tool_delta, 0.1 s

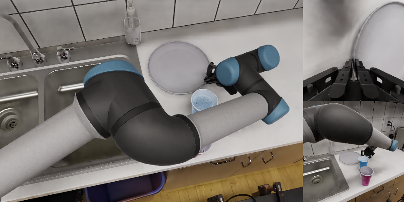R 232 862 551, -42 87 27, -72 -50 48, 6. Camera 890, 0 88 47, 100 0 0

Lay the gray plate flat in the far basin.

R500509483509499500494
